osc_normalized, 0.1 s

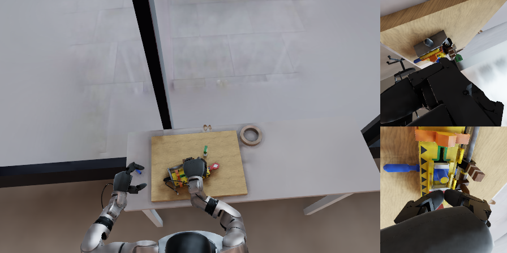R 351 -32 97, 32 -18 -93, 89 40 23, 0, tips -10 74 122, -9 82 120, -47 34 57. L 308 189 152, 28 -88 -39, 90 11 42, 54, tips 30 44 122, 32 108 127, 51 33 44. Camera -41 -21 1173, 49 0 -87, -3 -100 -2

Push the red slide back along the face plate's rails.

[-0.002, -0.003, -0.015, -0.001, 0.006, -0.002, 1.00, 0.000, 0.000, 0.000, 0.000, 0.000, 0.000, 0.000, 0.000, 0.000, 0.000, 0.000, 0.000, 0.000, 0.000, 0.000, -0.27, 0.000, 0.000, 0.000, 0.000, 0.000, 0.000, 0.000, 0.000, 0.000]
